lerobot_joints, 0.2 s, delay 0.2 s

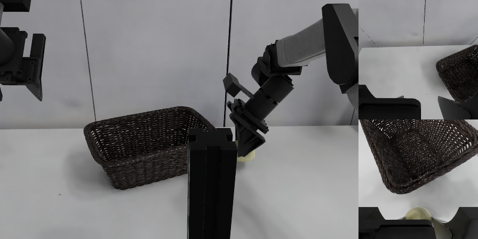R joints 9 136 109 -56 -38 -72, 452 -159 49, 0 62 -78, 99 -8 -7, 53. L joints -1 73 72 -42 0 1, 336 299 241, 74 -1 -68, -2 -100 0, 74. Camera -258 13 472, 90 -2 -43, -3 -100 0
{"right_j1.pos": 9.1, "right_j2.pos": 135.8, "right_j3.pos": 108.9, "right_j4.pos": -56.1, "right_j5.pos": -37.7, "right_j6.pos": -72.5, "right_grip.pos": 71, "left_j1.pos": -0.8, "left_j2.pos": 72.6, "left_j3.pos": 71.7, "left_j4.pos": -41.9, "left_j5.pos": 0.4, "left_j6.pos": 0.6, "left_grip.pos": 99}

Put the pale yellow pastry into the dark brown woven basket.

{"right_j1.pos": 18.2, "right_j2.pos": 117.6, "right_j3.pos": 105.3, "right_j4.pos": -44.7, "right_j5.pos": -22.7, "right_j6.pos": -29.1, "right_grip.pos": 70, "left_j1.pos": -0.8, "left_j2.pos": 72.6, "left_j3.pos": 71.7, "left_j4.pos": -41.9, "left_j5.pos": 0.4, "left_j6.pos": 0.6, "left_grip.pos": 99}
